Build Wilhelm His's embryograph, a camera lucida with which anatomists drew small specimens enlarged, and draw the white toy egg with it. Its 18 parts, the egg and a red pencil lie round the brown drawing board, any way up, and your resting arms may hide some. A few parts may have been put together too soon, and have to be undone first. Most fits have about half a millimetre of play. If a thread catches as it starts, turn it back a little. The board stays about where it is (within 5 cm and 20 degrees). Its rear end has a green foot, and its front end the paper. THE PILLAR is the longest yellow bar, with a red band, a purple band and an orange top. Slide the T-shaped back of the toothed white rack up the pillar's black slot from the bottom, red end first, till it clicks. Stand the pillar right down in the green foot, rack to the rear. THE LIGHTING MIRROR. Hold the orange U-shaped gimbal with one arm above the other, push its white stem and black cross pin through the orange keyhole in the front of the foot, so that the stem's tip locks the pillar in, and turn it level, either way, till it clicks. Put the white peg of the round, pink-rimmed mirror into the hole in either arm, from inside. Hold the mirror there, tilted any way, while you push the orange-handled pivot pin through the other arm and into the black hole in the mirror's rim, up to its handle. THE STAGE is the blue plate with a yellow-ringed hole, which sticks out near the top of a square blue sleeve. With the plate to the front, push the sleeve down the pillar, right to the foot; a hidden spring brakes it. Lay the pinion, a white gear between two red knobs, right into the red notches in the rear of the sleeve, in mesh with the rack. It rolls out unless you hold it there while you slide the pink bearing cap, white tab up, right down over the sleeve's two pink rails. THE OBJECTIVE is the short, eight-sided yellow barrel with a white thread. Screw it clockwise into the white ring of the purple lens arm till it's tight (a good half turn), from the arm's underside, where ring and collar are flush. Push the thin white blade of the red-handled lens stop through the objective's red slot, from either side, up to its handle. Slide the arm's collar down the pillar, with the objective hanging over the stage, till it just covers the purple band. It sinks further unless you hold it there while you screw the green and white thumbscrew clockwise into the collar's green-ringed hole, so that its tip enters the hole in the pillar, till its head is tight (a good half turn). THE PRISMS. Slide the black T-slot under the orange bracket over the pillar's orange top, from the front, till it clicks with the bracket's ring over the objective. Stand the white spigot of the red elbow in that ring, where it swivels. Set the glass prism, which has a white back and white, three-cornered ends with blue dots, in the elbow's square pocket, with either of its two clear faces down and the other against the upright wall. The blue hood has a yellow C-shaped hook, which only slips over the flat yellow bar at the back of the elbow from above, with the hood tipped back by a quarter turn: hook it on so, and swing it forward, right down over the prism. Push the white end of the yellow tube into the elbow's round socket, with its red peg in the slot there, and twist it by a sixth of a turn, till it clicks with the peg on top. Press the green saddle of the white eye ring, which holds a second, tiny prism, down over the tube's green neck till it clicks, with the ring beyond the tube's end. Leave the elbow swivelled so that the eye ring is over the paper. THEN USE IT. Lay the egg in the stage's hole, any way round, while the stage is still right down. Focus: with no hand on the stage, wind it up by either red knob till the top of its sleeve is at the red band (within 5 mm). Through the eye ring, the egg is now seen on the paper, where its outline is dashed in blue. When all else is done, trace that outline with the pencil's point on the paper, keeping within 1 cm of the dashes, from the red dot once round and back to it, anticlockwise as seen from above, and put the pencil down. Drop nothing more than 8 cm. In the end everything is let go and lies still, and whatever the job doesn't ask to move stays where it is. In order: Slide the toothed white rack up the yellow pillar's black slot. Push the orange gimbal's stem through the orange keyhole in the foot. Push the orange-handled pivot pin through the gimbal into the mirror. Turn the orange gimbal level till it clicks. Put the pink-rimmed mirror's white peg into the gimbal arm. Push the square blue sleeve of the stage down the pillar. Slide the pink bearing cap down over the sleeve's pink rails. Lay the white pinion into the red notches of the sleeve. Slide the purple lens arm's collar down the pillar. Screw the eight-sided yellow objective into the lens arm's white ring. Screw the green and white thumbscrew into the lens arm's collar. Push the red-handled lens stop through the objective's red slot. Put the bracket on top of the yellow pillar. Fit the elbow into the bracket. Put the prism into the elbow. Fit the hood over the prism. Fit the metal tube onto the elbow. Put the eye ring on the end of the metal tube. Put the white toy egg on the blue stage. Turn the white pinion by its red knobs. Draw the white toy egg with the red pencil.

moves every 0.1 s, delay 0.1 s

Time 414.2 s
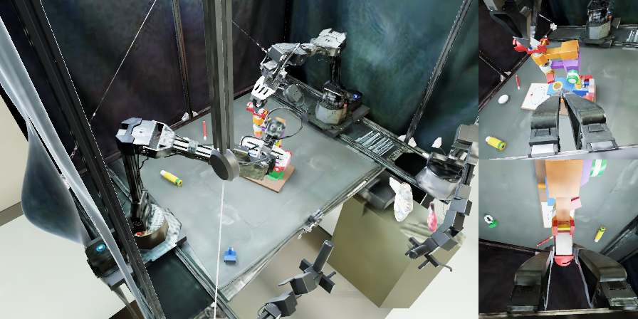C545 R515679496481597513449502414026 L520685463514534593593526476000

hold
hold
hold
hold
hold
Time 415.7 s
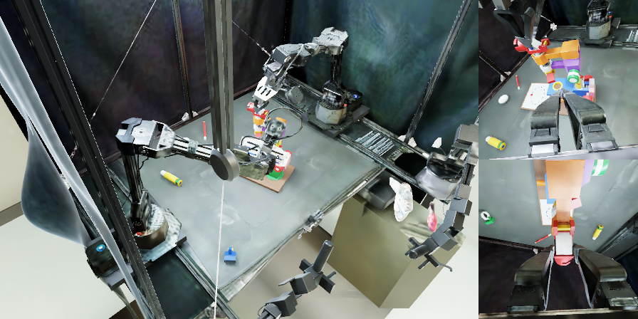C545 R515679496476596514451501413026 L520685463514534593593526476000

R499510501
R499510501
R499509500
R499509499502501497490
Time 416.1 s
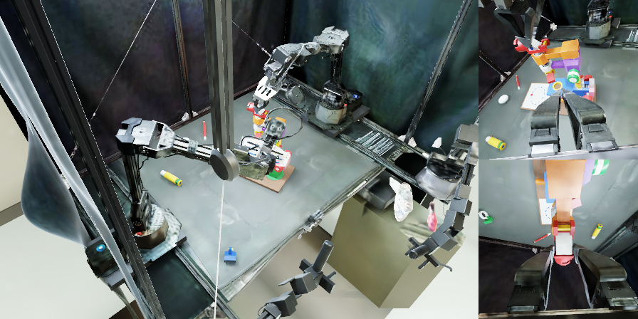C545 R515679496475596513452500412026 L520685463514534593593526476000

R499509499502501497490
R499509499
R499508498
R500507498
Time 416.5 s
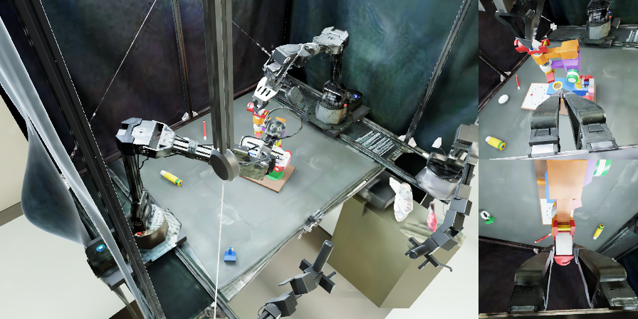C545 R515680496476596515451501413026 L520685463514534593593526476000

R500505498
hold
hold
hold
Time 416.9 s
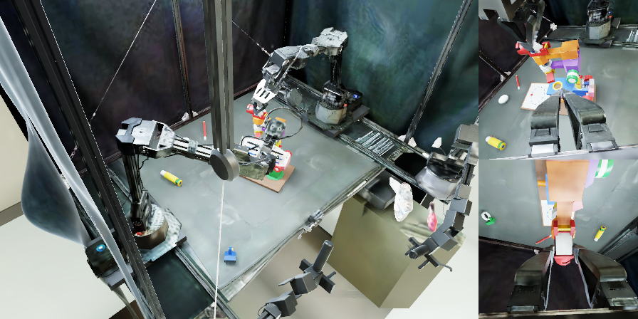C545 R515682496478596515451503413026 L520685463514534593593526476000

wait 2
R501502498501499501490
R501503497502498502490
R501503497503498502490
R502504498504498502490
R502503500503499501490
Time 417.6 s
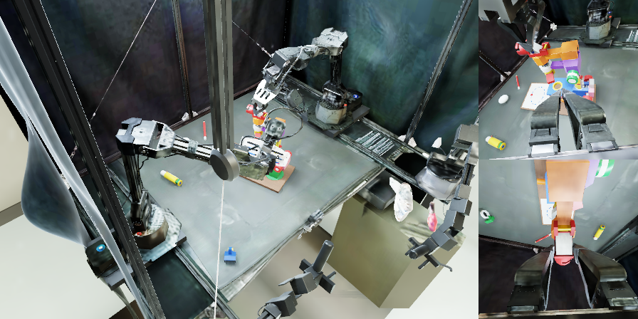C545 R515682496476596517452503413026 L520685463514534593593526476000

R502502501
R503502502501499500477
R503502502501499500477
R503502501501499500477
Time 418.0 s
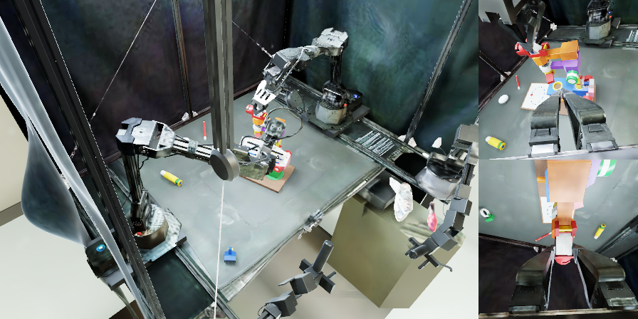C545 R514682496475595517451503413024 L520685463514534593593526476000

R503502499
R503502499
R503502499
R503503499
R503503499
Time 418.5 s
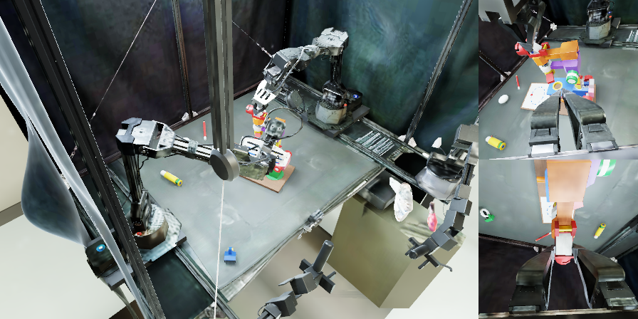C545 R514682496475595518451503413023 L520685463514534593593526476000

R503502499501498500479
R503502499501498500479
R503501499501498500479
R503501498
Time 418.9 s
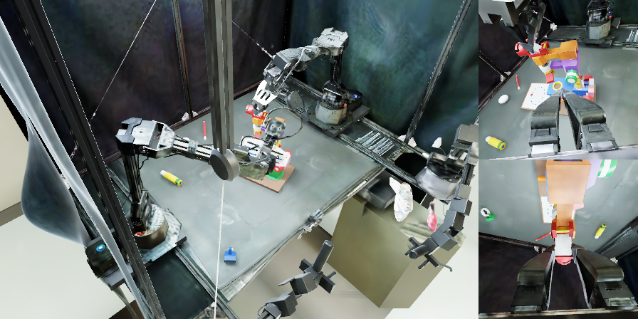C545 R515682496474595518451504413022 L520685463514534593593526476000

R503501498
R503501498
R503501498
R502501498
R502501499
R501501500500500500514
R499500501500501500513
R500499501500501500510
R499495504500501500500
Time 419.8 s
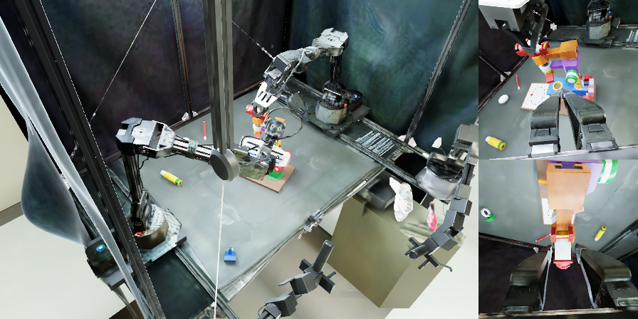C545 R515683495476595519453505412033 L520685463514534593593526476000

R502484502
R505472500
R504464497499500503500
R501462495498500504500
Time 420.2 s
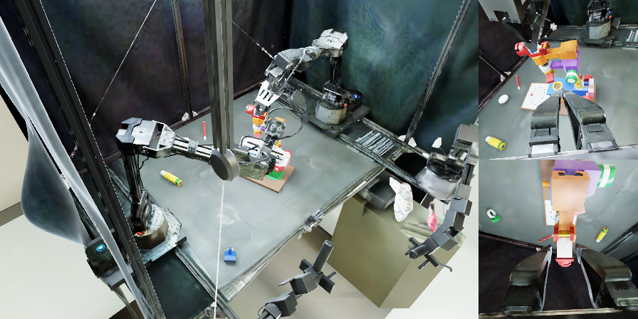C545 R518680495478595520452507412033 L520685463514534593593526476000

R498472498498501504500
R496483502498501503500
R495490504499501503500
R495491504499501503500
